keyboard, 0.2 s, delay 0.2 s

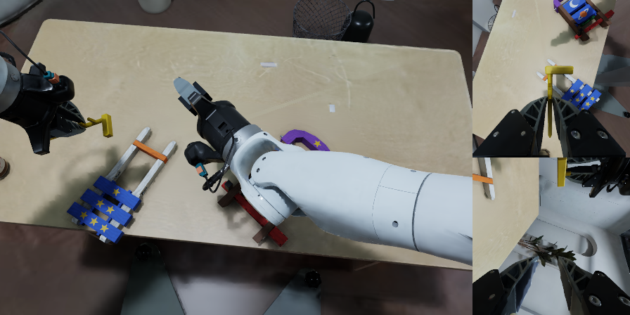R -87 493 360, -63 13 76, -33 -94 -11, 32. L -280 534 305, 27 95 18, 19 13 -97, 7. Camera 745, 0 91 41, 100 0 0

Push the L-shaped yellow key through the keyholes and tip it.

R> s1 k1 L> d37 r11 w36 i1 q1 l3 x7
